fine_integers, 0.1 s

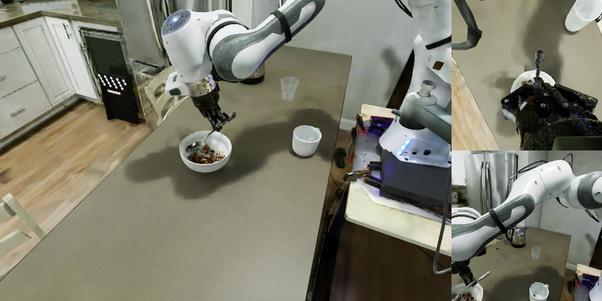R 563 324 127, -10 -31 -95, -92 40 -3, 9. Camera 264 915 620, 31 -68 -67, -91 -41 0
56269,32399,12680,15615,-24044,2993,887

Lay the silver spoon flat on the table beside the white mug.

52735,31852,16219,13703,-25397,2372,15
